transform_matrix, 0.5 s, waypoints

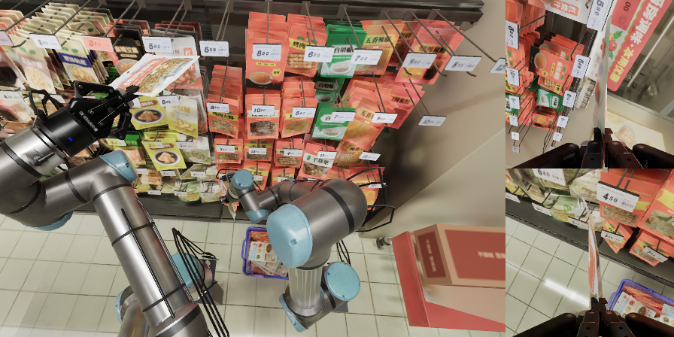R 347 143 878, 14 20 -97, 41 -90 -13, 2. L 253 295 1596, 80 -60 0, 22 30 93, 4. Camera -129 43 1941, 53 1 -85, 5 -100 2
right matrix: 0.901 0.411 0.141 0.347 0.380 -0.903 0.202 0.143 0.210 -0.128 -0.969 0.878; gripper: 0.002
left matrix: 0.559 0.222 0.799 0.253 0.740 0.302 -0.601 0.295 -0.374 0.927 0.005 1.596; gripper: 0.004

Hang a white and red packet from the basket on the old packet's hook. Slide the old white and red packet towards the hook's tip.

right matrix: 0.373 0.846 0.382 0.327 0.622 -0.533 0.573 0.144 0.688 0.024 -0.725 1.058; gripper: 0.000
left matrix: 0.559 0.222 0.799 0.253 0.740 0.302 -0.602 0.294 -0.374 0.927 0.005 1.596; gripper: 0.000
